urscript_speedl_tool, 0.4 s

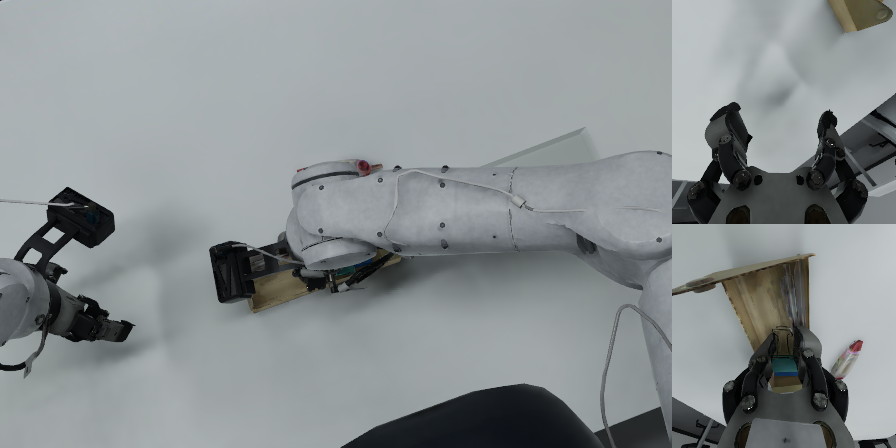R -43 1237 210, -18 98 -3, -21 -1 98, 23. L -285 1132 133, 24 97 6, 86 -18 -48, 95. Camera 1259, 0 98 20, 100 0 0

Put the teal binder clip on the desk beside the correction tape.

speedl(in_tool([0.045, 0.013, -0.086, 0.00, 0.00, 0.00]), a=5) # right
rq_move(223) # right
speedl(in_tool([0.000, 0.000, 0.000, 0.00, 0.00, 0.00]), a=5) # left
rq_move(52) # left
